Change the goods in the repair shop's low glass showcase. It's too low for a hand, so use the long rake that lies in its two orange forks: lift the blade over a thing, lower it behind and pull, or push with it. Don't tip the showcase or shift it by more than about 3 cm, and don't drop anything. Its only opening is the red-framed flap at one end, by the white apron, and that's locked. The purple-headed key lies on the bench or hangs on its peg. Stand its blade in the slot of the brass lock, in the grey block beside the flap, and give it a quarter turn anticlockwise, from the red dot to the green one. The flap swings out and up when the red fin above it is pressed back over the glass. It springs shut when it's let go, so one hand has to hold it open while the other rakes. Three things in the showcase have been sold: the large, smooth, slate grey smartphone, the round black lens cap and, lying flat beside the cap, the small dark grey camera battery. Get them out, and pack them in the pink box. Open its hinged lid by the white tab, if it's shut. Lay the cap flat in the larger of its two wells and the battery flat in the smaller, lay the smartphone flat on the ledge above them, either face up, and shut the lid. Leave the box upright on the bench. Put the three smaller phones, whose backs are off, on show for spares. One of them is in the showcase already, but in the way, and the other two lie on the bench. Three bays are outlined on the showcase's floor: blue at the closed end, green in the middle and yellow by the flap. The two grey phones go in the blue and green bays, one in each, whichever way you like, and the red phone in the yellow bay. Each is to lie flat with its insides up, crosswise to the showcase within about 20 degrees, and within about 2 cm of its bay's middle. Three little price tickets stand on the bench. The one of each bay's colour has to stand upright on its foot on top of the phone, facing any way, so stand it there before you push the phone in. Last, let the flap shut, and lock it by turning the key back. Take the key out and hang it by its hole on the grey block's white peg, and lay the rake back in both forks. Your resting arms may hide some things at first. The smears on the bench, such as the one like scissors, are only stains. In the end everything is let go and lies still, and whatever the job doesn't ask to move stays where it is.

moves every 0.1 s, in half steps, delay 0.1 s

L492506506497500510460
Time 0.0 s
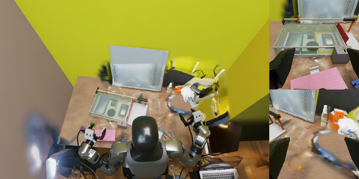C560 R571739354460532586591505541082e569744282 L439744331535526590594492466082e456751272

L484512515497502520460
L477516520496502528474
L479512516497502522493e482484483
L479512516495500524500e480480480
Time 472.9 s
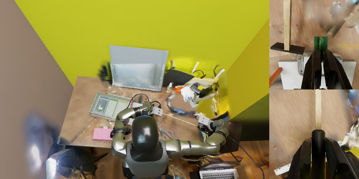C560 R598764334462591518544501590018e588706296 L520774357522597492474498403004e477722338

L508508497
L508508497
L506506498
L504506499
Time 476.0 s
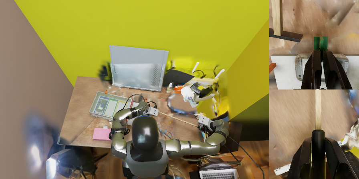C560 R598764334462591518544501590018e588706296 L513780359523597492474498403004e471724337

L479498506
L480498503
L487498502
L494500499
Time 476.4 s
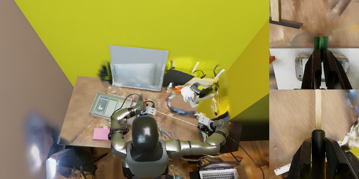C560 R598764334462591518544501590018e588706296 L510780360522597492474498403004e469724337

hold
hold
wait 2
L504490499
L510484497
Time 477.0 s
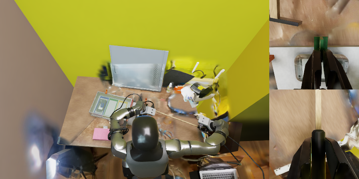C560 R598764334462591518544501590018e588706296 L509780360522597492474498404004e468724337

L506466498502498499497
L503452500500496497497
L491460502499484498497
L487476502499476498497
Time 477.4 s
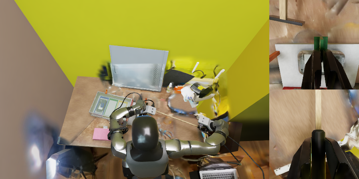C560 R598764334462591518544501590018e588706296 L510775360522597493474499403004e467722338

L484488502499472498497
L485492504499472498497
L485494504499474498497
L485496504499476498497
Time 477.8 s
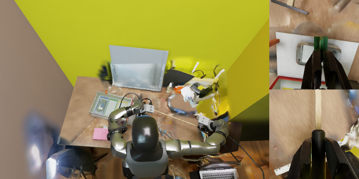C560 R598764334462591518544501590018e588706296 L506773361523597496490498400004e465721338

L488496501499480498497
L490496503499480498497
L490496503500482497497
L490498503499482498497
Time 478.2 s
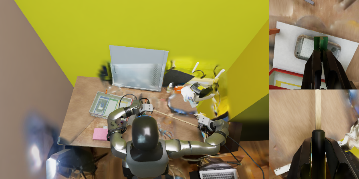C560 R598764334462591518544501590018e588706296 L504772361523597499502498400004e463722337

L492496503499484498497
L492496503500486500497
L493498500500486500497
L491498502499486498497e496514495
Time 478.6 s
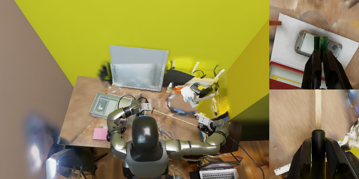C560 R598764334462591518544501590018e588706296 L503772362523597500510498401004e462722337

L491498502499486498497
L490494507502486499497
L492494506503486500497
L491496504502486499497
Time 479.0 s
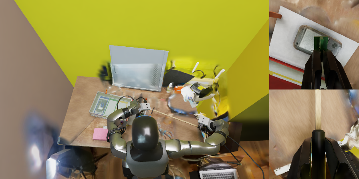C560 R598764334462591518544501590018e588706296 L501772361524597501519497402004e462724336

L489496506502486499497
L494496505502488499497
L495496504502492499497
hold
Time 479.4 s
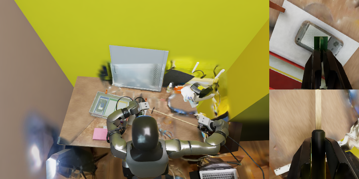C560 R598764334462591518544501590018e588706296 L499772362524597503526497403004e461725335

hold
hold
hold
hold
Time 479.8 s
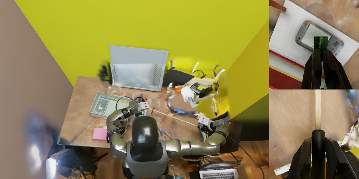C560 R598764334462591518544501590018e588706296 L499772362524597504527497404004e461726335

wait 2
L500504500
L500508500
L500510500
L500508500
L500508500
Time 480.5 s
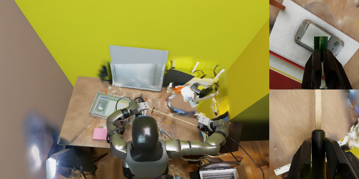C560 R598764334462591518544501590018e588706296 L499773362524597504527497404004e461726335

L501508502
L501508502
L501508502
L501510502
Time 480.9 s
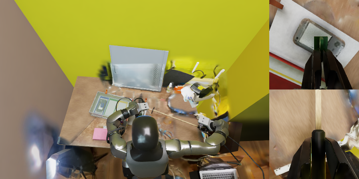C560 R598764334462591518544501590018e588706296 L499775361524597504527497404004e461727335

L501510502
L501510502
L501508502
L501508502
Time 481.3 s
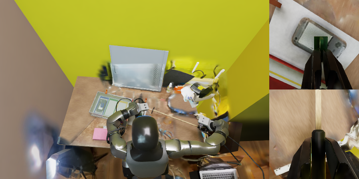C560 R598764334462591518544501590018e588706296 L499776361524597504528497404004e461728334

L501508502
L501508502
L501508502
L501508502
